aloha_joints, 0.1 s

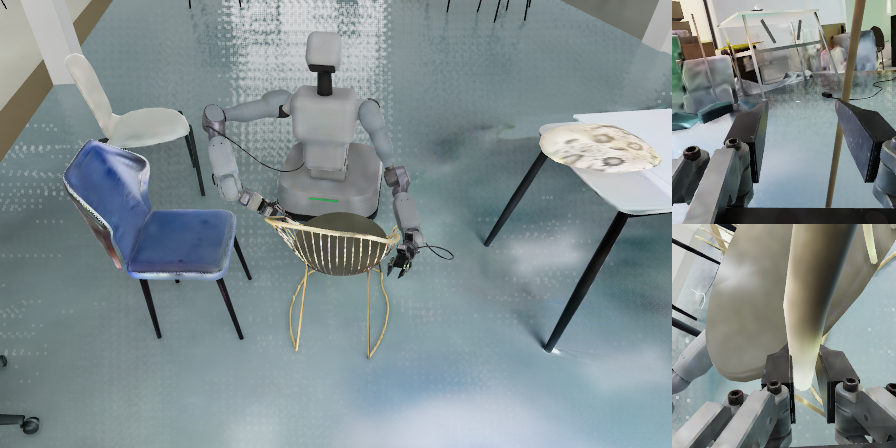R joints 32 44 -88 77 111 -31 -44, 548 -49 462, 6 89 -46, 59 -40 -70, 14. L joints 48 -63 -32 -49 -25 -34 36, 665 387 331, 94 -30 15, -28 -95 -14, 44. Camera 2007 307 1707, -76 -9 -64, -13 99 2
[0.838, -1.104, -0.564, -0.853, -0.436, -0.597, 0.633, 0.43, 0.551, 0.764, -1.541, 1.342, 1.944, -0.533, -0.776, 0.14]

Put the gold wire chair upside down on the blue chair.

[0.813, -1.185, -0.588, -0.886, -0.329, -0.564, 0.587, 0.44, 0.551, 0.764, -1.541, 1.342, 1.944, -0.533, -0.776, 0.00]
